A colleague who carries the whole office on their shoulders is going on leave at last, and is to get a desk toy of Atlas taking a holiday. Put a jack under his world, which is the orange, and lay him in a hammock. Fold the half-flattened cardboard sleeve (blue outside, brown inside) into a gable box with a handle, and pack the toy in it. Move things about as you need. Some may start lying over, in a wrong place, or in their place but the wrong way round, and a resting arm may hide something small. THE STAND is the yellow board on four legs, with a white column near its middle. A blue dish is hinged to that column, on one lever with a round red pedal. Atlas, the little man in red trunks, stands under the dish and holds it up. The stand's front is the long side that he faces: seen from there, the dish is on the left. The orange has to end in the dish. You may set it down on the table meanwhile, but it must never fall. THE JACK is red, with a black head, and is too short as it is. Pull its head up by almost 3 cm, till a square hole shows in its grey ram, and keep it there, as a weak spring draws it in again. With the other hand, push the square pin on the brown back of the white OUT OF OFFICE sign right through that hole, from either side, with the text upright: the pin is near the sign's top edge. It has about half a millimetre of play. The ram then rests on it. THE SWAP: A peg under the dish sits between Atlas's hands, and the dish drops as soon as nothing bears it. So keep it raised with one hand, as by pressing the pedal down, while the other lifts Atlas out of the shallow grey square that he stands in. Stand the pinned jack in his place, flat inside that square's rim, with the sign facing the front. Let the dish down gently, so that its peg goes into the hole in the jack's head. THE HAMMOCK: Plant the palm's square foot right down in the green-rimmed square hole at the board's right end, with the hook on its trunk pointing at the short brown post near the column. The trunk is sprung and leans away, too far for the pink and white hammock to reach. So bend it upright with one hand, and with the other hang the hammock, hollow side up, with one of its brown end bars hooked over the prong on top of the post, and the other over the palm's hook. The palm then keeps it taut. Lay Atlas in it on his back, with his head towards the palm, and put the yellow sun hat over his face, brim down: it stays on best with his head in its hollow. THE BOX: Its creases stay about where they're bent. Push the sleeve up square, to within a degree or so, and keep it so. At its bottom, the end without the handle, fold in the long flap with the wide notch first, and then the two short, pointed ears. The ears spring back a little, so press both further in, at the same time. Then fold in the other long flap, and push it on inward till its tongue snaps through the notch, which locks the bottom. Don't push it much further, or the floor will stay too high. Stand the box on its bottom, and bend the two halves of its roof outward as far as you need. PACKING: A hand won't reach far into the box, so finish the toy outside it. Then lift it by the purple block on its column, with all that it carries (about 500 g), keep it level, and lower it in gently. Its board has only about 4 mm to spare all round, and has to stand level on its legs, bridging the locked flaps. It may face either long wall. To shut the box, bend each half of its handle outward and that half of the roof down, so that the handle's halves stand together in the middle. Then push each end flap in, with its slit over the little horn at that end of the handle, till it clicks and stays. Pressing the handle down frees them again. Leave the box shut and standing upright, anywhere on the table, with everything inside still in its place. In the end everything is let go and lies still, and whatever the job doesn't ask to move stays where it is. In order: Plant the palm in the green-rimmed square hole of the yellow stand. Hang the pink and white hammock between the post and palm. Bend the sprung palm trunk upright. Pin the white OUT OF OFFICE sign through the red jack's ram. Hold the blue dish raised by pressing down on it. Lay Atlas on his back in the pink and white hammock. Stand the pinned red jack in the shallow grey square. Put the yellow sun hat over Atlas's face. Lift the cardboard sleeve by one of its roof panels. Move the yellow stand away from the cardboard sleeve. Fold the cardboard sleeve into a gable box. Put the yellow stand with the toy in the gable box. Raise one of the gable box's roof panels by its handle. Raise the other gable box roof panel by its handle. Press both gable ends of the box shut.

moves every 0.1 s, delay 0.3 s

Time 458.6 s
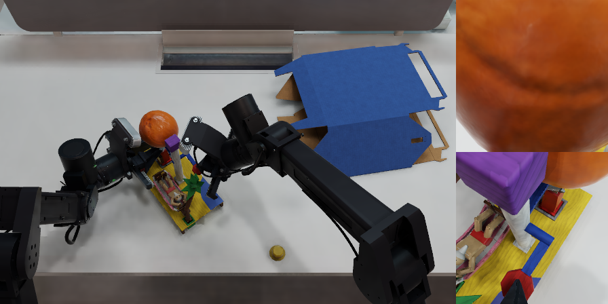C558 R481688359437575520529499596000 L461691376576517562563501422020

R502503500 L500502500500500500513
R501502500 L500501500500500500510
R501502500
R502503500
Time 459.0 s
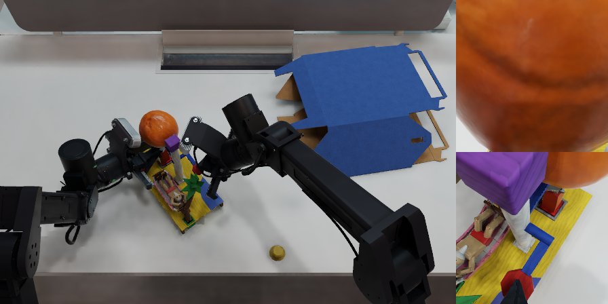C558 R481688359437575520529499596000 L461691376577517562563501422026

R502503500
R502502501
R501502500
R502503500
R502503500
R501502500
R502502501
R502503500
R502503500
R502503501
R502502501
R502502500
R502503500
R502503501
R502502501 L494500495
R502502500 L488499491
R502503500 L484496488
R502503500 L484491488
R502499500 L480491483
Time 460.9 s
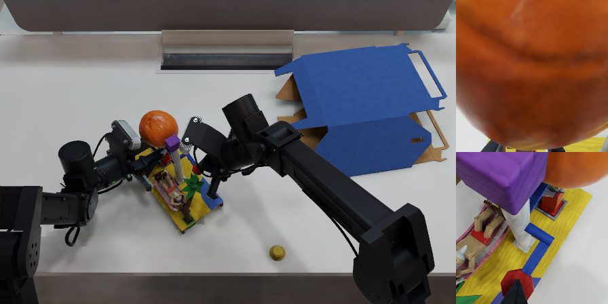C558 R481688359437575520529499596000 L460692375576517562563500422031

R502495500 L476492479
R502496500 L482493485
R501495500 L494495494
R501494500 L501497498
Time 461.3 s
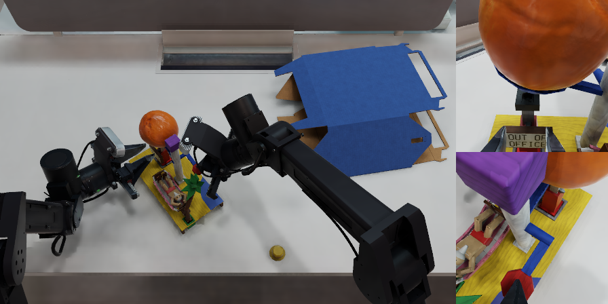C558 R481688359437575520529499596000 L452691369576517563564499423031

R501493500 L502497498
R501493500 L501497498
R501492500 L501497498
R501492500 L502497498
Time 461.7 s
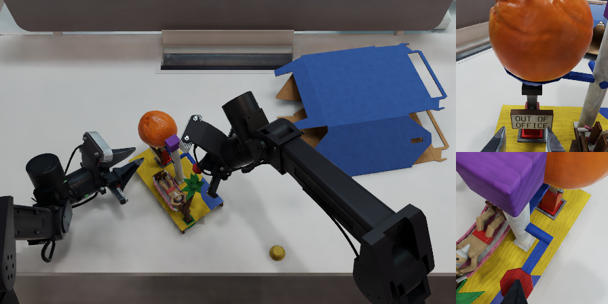C558 R481687359437575520529499596000 L449690367576517563564500423031

R501491500 L502497498
R501490499 L501497499
R499488499 L501497499
R498486500 L501497498
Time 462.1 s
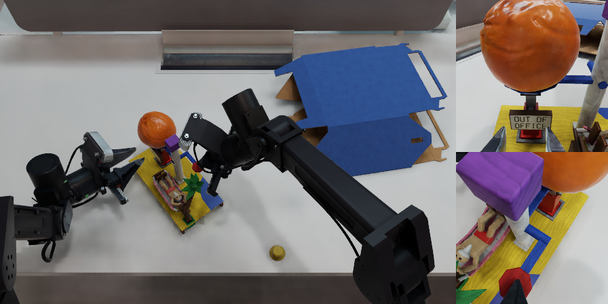C558 R482685359439576520530499595000 L449690367576517563564500423031

R498484500 L501497499
R498484500 L501497499
R501484498 L501497499
R503483498 L501497499
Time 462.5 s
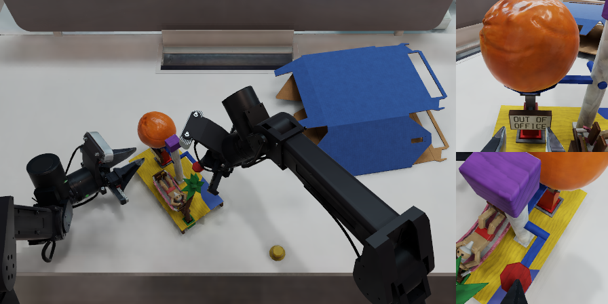C558 R483684359439577520530499595000 L449690367576517563564500423031

R504483497 L501497499
R503481497502498502500 L501498499
R502482497502498503500
R502483497501498503500
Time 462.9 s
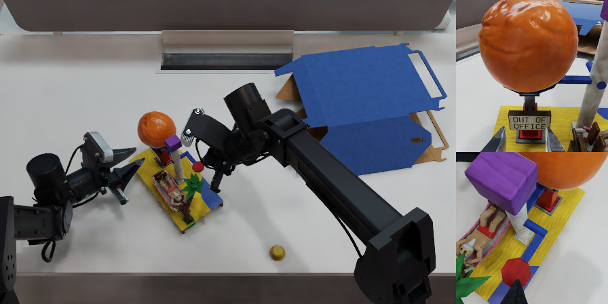C558 R484682358440578520531500595000 L449689367576516563563500423031

R502482497501498503500
R500484497501498503500
R497485497501498504500
R495486498502498504500
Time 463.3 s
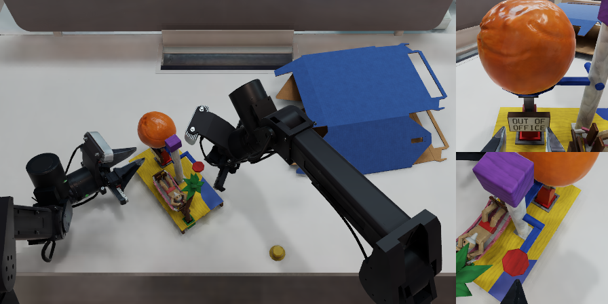C558 R486680358441578520531499595000 L449689367577516562563501422031

R495486498502498504500
R496486498502498504500
R496487498502498504500
R495487499501498504500
R495487499501498504500
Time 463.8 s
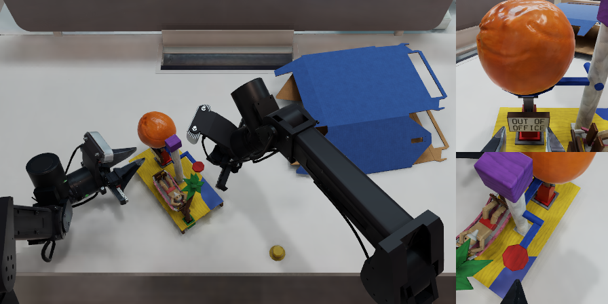C558 R487679358441578520530499595000 L449689367577516562563501422031

R495488499501498504500
R496491498501498503500
R496491498501498503500
R496491498501498503500
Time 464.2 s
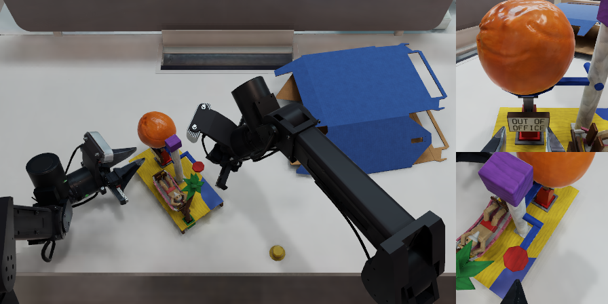C558 R487678358440578520530499595000 L449689367577516562563501422031

R496491498501499503500
R496491498501499503500
R496492499501499503500
R496491499501498503500
R496491499501498503500
R496491499501499503500
R497492499
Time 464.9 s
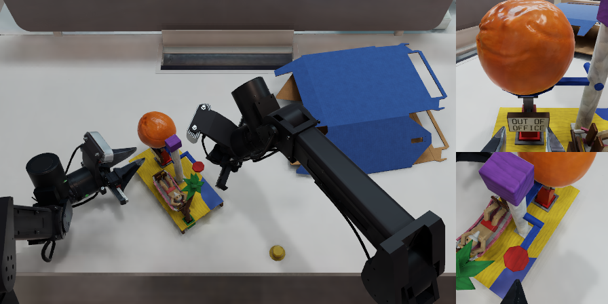C558 R487678358440578520530499595000 L450689367577516562563501422031

R497492499
R497492499
R497492499
R497491499
R497493499
R498494499
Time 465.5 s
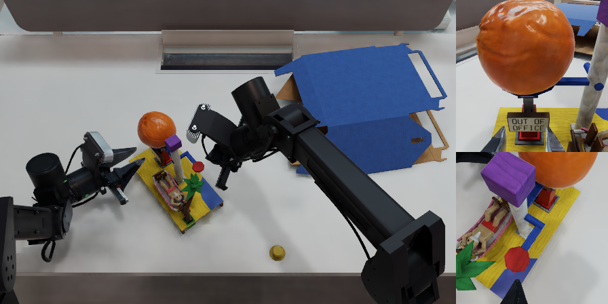C558 R486678358440577520530499596000 L450689367577516562563501422031

R498494499
R511492503498505506528 L496493491499500502509
R526491507496511511528 L493486482498500503509
R534491512496515513519 L493484478498501503505
R536492516496517513500 L494488478497501503500
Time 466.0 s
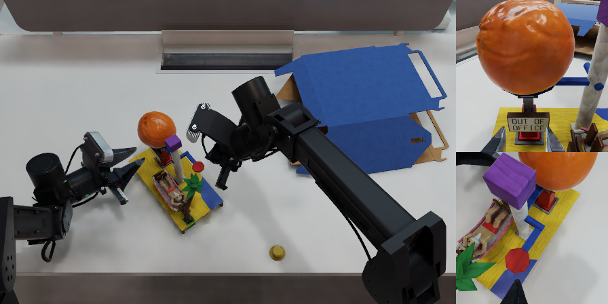C558 R487678357438576519530500595009 L449688366577517562563501422035

R520493509497510509500 L497495485497501502500
R517492506497509510500 L503499483497501503500
R524492507496512512500 L509501477496501504500
R518491507498509509500 L507500484497500504500
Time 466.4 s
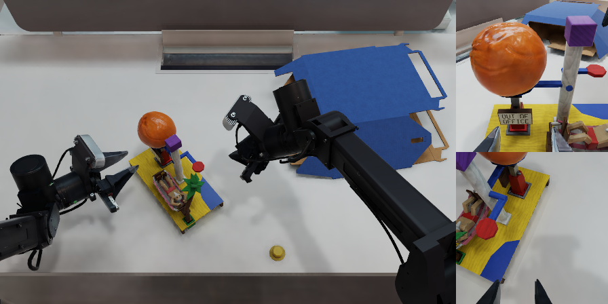C558 R501677362435571527547510587028 L448682359577520561562502421040

R522490511498511509500 L508502485497499504500
R525491508497512512500 L510504480496499505500
R531491510496514514500 L515504476496500506500
R536490514496516514500 L517506476496500506500
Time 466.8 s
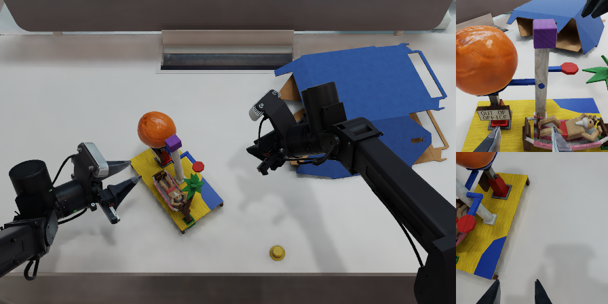C558 R509677364432566533558519579028 L451681351577525559560502420040

R534490512496516514500 L518509477495500506500
R533490511496515514500 L518509478495500506500
R532490511496514514500 L518509479495499506500
R533491512496515514500 L519509480495499506500
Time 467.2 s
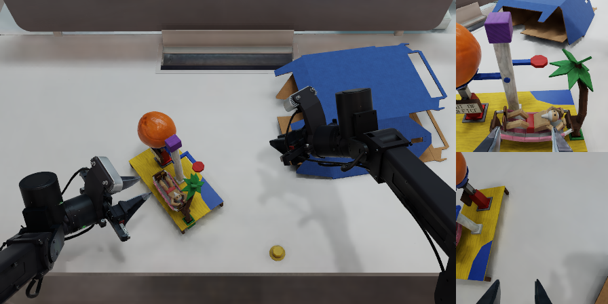C558 R525676368431558544570535562028 L459681341576534555558502419040

R533492511496515514500 L519510481495499506500
R534491512496515514500 L519511481495499506500
R534491512496515514500 L520511482495499506500
R534492511497515514500 L520511482495499506500
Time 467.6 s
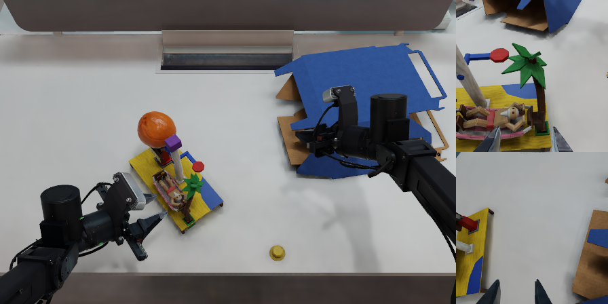C558 R537676372433550554574550545028 L467683332575542552556503417040

R534493511497515514500 L521511483495498505500
R535493512496515513500 L521512484495498505500
R535493512496515513500 L521512486495498505500
R535495511496516513500 L521512486495498506500
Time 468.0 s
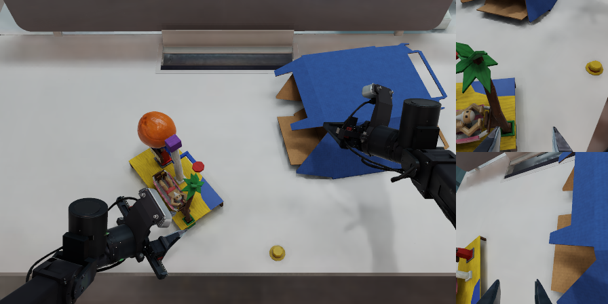C558 R552675376438544565572565525028 L477686324572549548554503416040

R535498512496516513500 L522512487495498506500
R537500513495516513500 L523512488496498506500
R538501513495516513500 L524512490496498505500
R538500513495517513500 L524513492496498505500
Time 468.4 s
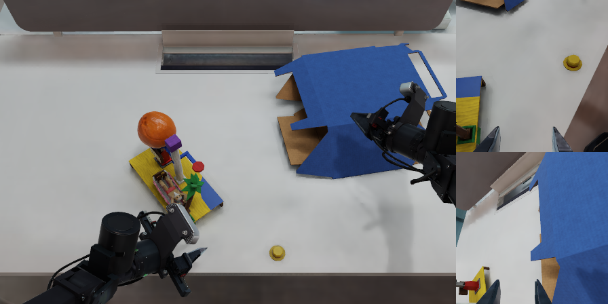C558 R564674379445540573565575508028 L485690318570556545552503415040

R538499514496517512500 L525513494496498505500
R538500514497517512500 L526513494496498505500
R539502513496517512500 L526513498497498505500
R539502513496516513500 L525514501497498505500
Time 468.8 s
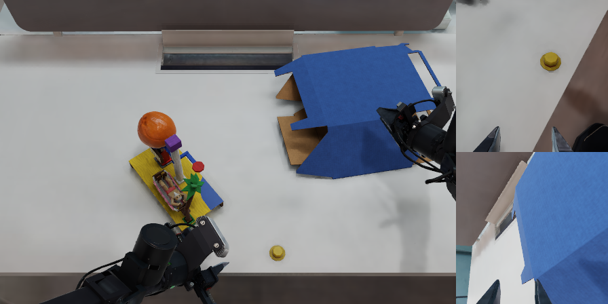C558 R579676384456539581550585486028 L497695313566563540551502414040

R539504513496516512500 L524514505497498505500
R538506513496516512500 L524514507497498504500
R524503509498511508500 L515510506498498503500
R522506508499510507500 L510509508
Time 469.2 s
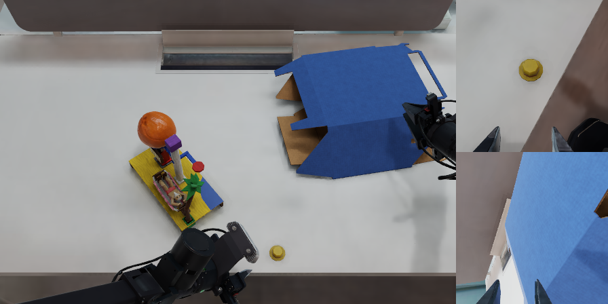C558 R592678387467539586534590473028 L506699312563568537550501413040

R524509509499510507500 L510509510
R524511509498510507500 L510510510
R517505506499507504500 L506505508
R511503508501505502500 L505503507501498501500
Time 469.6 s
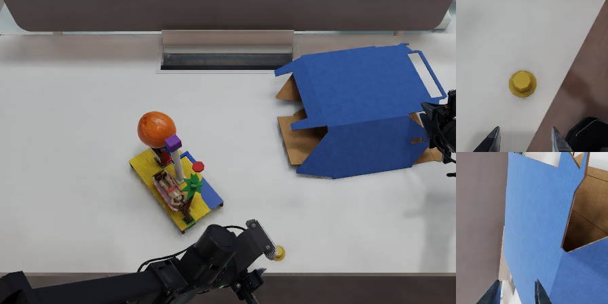C558 R602683391476540588518591463028 L513703314561571535550501413040

R507506510501503501500 L506504508
R506508510501503501500 L505506507
R505506508 L503506506
R505502508502502500500 L503503506
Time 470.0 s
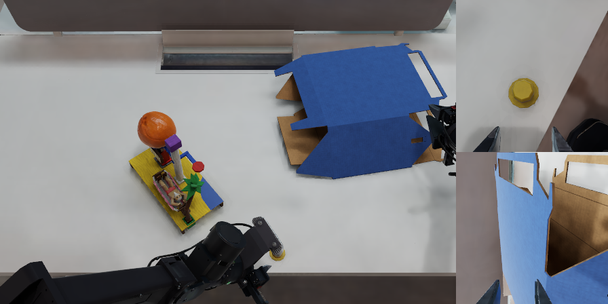C558 R607686392481542589511591460028 L515704316561571536550501413040

R505501507 L503502506
R505502507501502500500 L503503506
R504503507 L503504506
R504502506501502500500 L503503506
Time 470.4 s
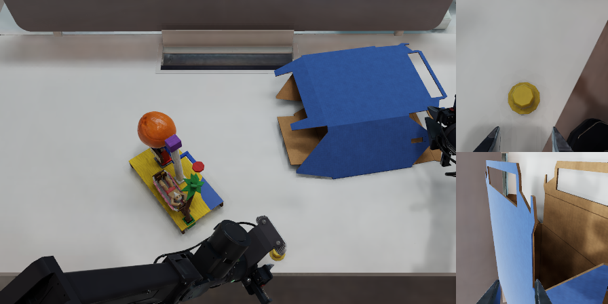C558 R608690394482542589508591459028 L517706317560572535550501413040

R503499505 L502501506
R502497504 L500501505
R502496504 L500501504
R502497503 L500501503
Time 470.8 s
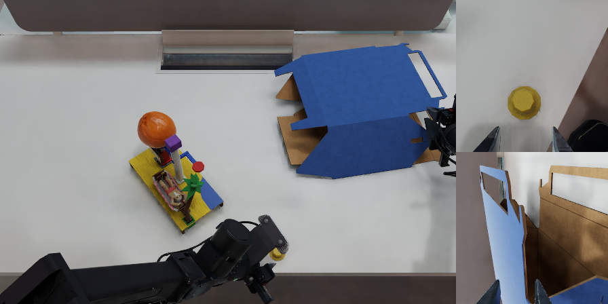C558 R609692395483543589507590458028 L518707318560572535550501413040

R502497503 L500501504
R502496503 L499501504
R502496503 L499501504
R502497503 L500501503
R502497503 L500501503
R502497503 L499501504
R502497503 L499501504
R502496503 L500501504
R501497502 L500502503
R501498501 L500501503
L500501504
L499501504
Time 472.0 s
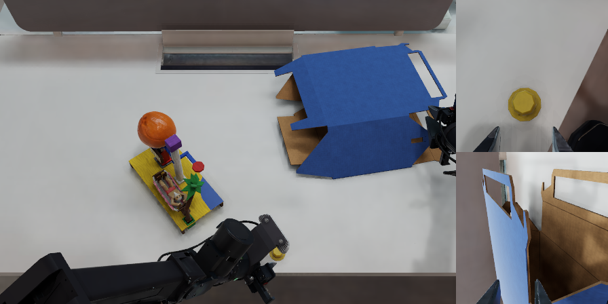C558 R610692396484542589507591459028 L518706318560571535550501413040

L502504506
L504507507
L504508507500497500500
L504506507500497500500
L504505508501496500500
L504506508501496500500
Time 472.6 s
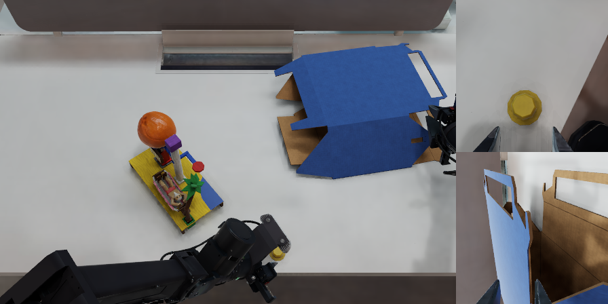C558 R610691396484541590507591459028 L519708318560572535550501413040

L504505507501497500500
L502503505
L501501504
L501501503
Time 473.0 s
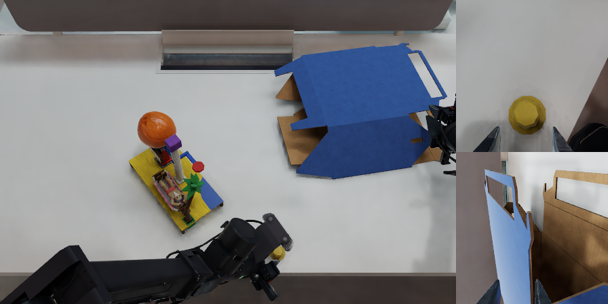C558 R610691396484541590507591459028 L520710320559572537552501414040

L500501503
L500501503
L500502504
L500501504
L500501504
L500501503
L500501503
L500501503
L500502503
L500501504
L500501503
L500501502
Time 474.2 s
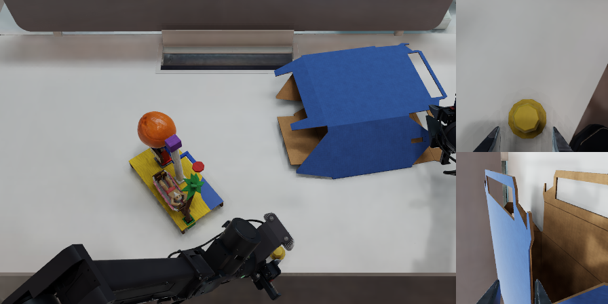C558 R610691396484541590507591459028 L520710320559572537552501414040

L500501502
L500501502
L499501502
L505506504
L510511505500500500500
L509510504
L506506503
L504502502
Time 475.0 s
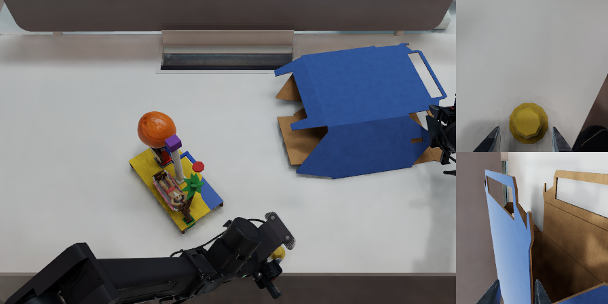C558 R610691396484541590507591459028 L522712321559572537552501415040

L502501501
L501501501500499499495
L501501501500499499495
L500501501500499500492
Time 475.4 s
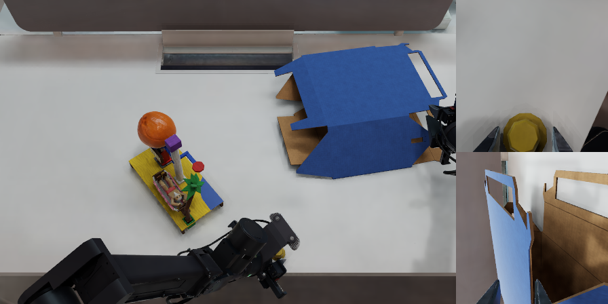C558 R610691396484541590507591459028 L524714322559572537552501414040

L500502501500500500492
L499502500500500500492
L499502500500500500492
L500502500500499500492
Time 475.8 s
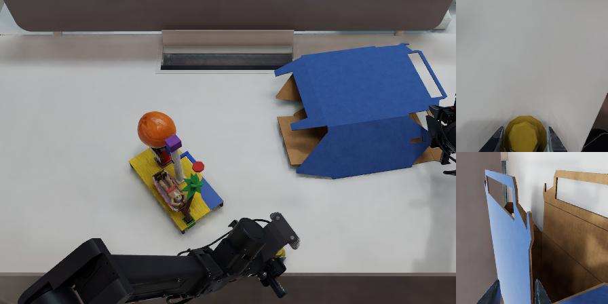C558 R610691396484541590507591459028 L524713322560571537552501415032

L500502501500499500492
L500502501500500500492
L499502501500500500495
L500502501500499500495
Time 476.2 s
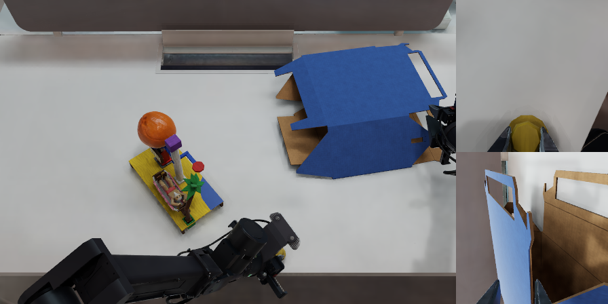C558 R610691396484541590507591459028 L524713322560571537552501415023

L500487500500499500506
L499472501
L500475501
L500489502
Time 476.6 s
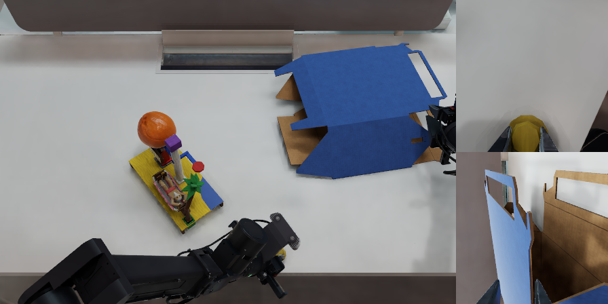C558 R610691396484541590507591459028 L524713322560571537552501414023

L497503499
L497503500
L498502501
L498501501
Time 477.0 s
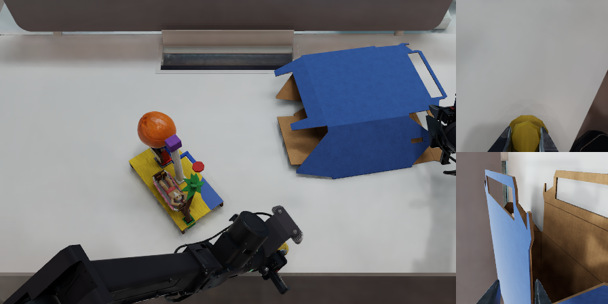C558 R610691396484541590507591459028 L524706322560570538552501414023

L498501501
L499501501
L499501501
L498501501
L498501501
L499501501
hold
L499501501
L481487496
L463473491
L460470492500500500500
L465478494
L466486493499502502500
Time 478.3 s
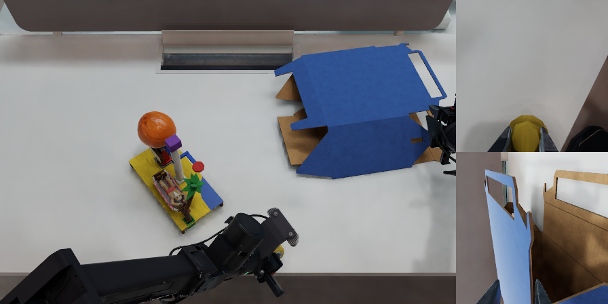C558 R610691396484541590507591459028 L518701319559571538553501415023

L478492495
L478492497
L471491497
L464487499500502501500
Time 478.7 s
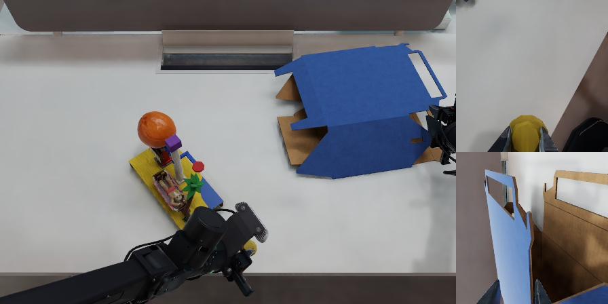C558 R610691396484541590507591459028 L507693318559571538553501415023

L477493498
L477495498499503501500
L471495500499503501500
L464491503
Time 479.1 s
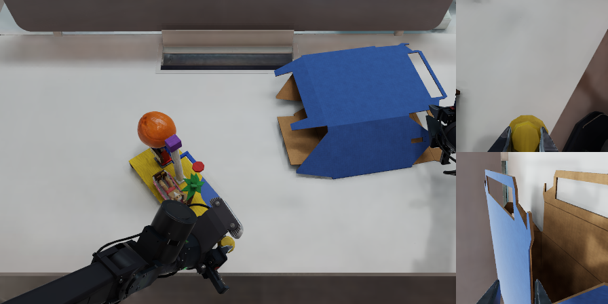C558 R610691396484541590507591459028 L495688318559571539553502415023

L477496500
L478498503499503501500
L473498507499503501500
L466495511
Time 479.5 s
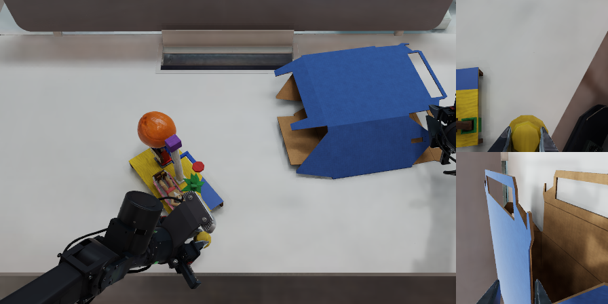C558 R610691396484541590507591459028 L484685319559571538553502415023

L480495506501503500500
L484498512500504500500
L482499521500504500500
L477501527
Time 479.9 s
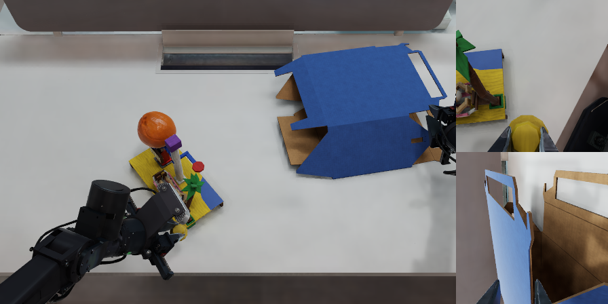C558 R610691396484541590507591459028 L474684322558572537552502415023

L487502514500503499500
L500505517500503499500
L507506523499503499500
L506506526
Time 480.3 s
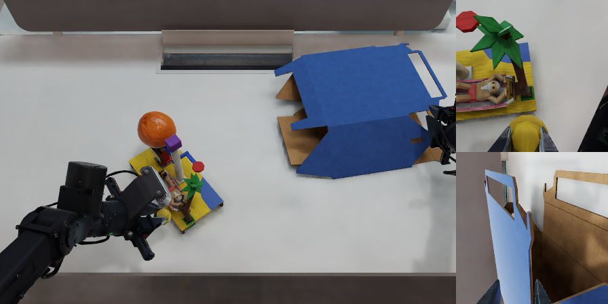C558 R610691396484541590507591459028 L466684330558572537551503414023

L505504522
L504502514
L507503509
L509503507
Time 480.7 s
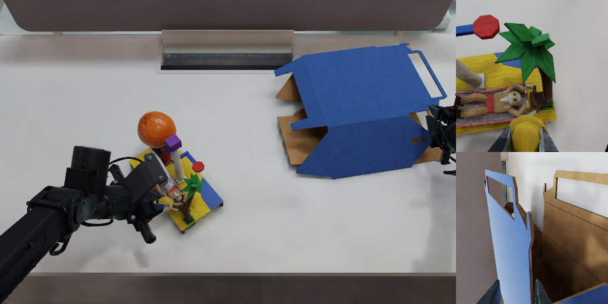C558 R610691396484541590507591459028 L466687339558573535550502413023

L509504507
L508503506
L507503506
L506503506
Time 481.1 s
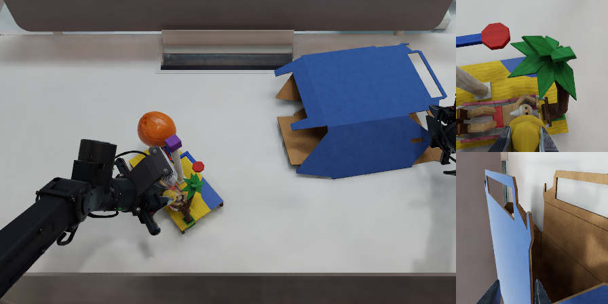C558 R610691396484541590507591459028 L468689342559573535549502413023

L505503506
L505503506
L503502504
L501501503
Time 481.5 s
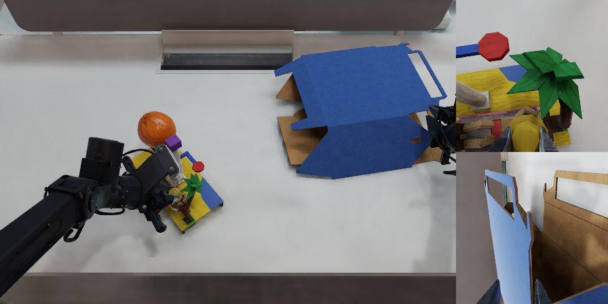C558 R610691396484541590507591459028 L471690344560572535549502413023

hold
hold
hold
hold
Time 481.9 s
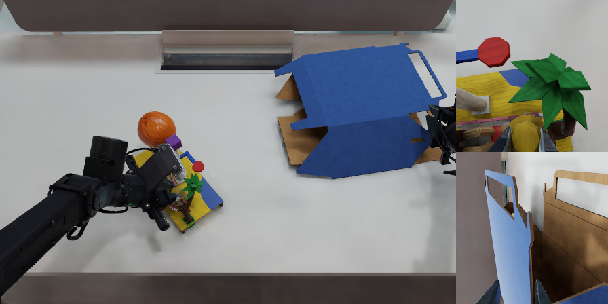C558 R610691396484541590507591459028 L472690345560572535549502413023

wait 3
L500503500
L501505501
L501507500
L500509499
L500509499
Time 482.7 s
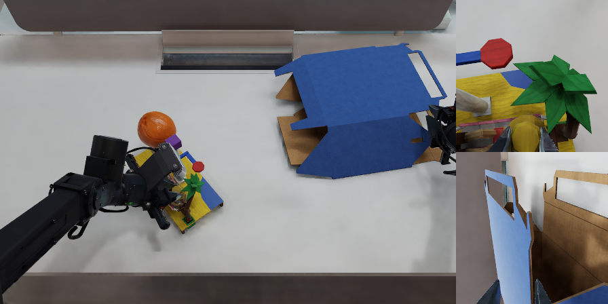C558 R610691396484541590507591459028 L472691346560572535549502413023

L500509499
L500506499
L500503498
L499501498500500499514
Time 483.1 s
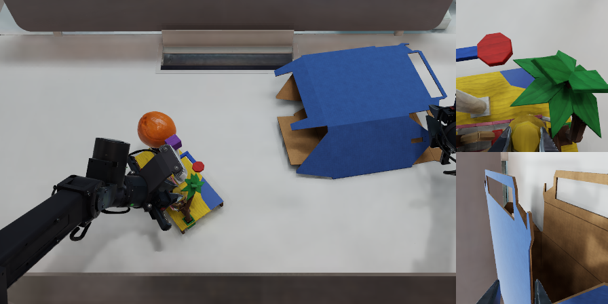C558 R610691396484541590507591459028 L472693346560572535549502413023

L499502498500500500509
hold
hold
hold
